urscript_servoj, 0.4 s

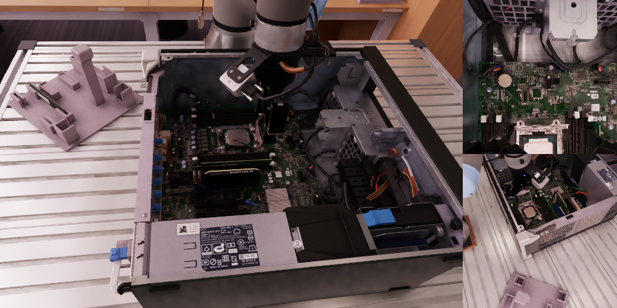R joints 67 -105 147 -137 -86 68, 337 18 47, 9 0 -100, 100 -3 9, 83. Camera 738 -127 483, -60 13 -79, 12 99 7
servoj([1.1676, -1.8309, 2.5607, -2.3845, -1.5070, 1.1945])
rq_move(14)

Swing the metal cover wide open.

servoj([1.1799, -1.8285, 2.5596, -2.3930, -1.5056, 1.2070])
rq_move(15)
